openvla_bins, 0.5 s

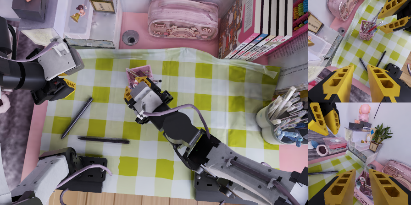R -50 -42 641, -65 -70 30, 72 -69 -7, 27. L -204 -56 599, 45 -3 89, 44 88 -19, 29. Camera 801, 0 -21 -98

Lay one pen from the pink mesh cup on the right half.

130 129 139 128 128 128 72 128 128 128 128 128 128 81
